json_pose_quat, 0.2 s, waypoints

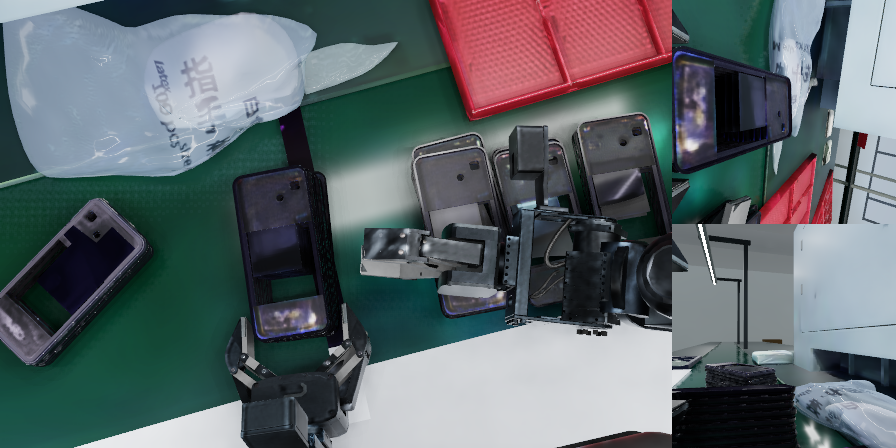R 307 -5 130, 29 96 0, 0 0 -100, 89. L 276 62 40, 94 -14 -32, -9 -98 17, 93. Camera 180 43 1039, 17 -4 -98, -21 -98 0
{"right": {"position": [0.307, -0.005, 0.130], "rotation": [0.699, -0.699, 0.106, -0.105], "gripper": 0.089}, "left": {"position": [0.276, 0.062, 0.040], "rotation": [0.093, 0.811, 0.012, 0.578], "gripper": 0.093}}

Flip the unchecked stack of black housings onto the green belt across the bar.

{"right": {"gripper": 0.090}, "left": {"position": [0.276, 0.061, 0.033], "rotation": [0.092, 0.811, 0.012, 0.577]}}
